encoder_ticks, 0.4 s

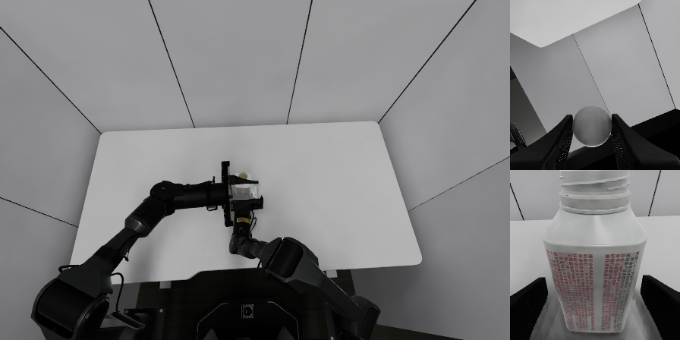R joints 56 142 -74 67 -64 -25, 424 1 33, 97 -4 -24, -4 -100 0, 93. L joints -26 95 -67 -91 55 -44, 311 -32 296, 13 -97 -21, 91 4 41, 38. Camera 70 -16 920, 44 -3 -90, -3 -100 2
2682,3669,1211,2812,1325,1759,93,1757,3128,1287,1016,2677,1551,38

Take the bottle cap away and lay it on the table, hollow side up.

2720,3601,1275,2872,1380,1727,94,1756,3131,1291,1012,2684,1555,15
